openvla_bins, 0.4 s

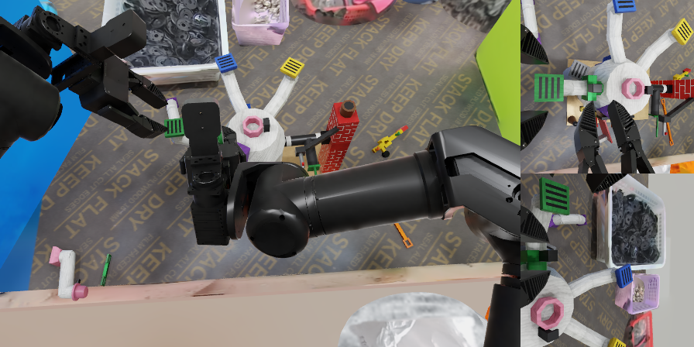R -85 -68 711, -10 -48 87, 99 -11 6, 29. L -178 -100 695, 51 31 81, 13 90 -42, 50. Camera 873, 0 -42 -91

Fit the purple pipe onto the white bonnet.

152 129 101 118 91 119 83 123 113 126 159 121 151 138
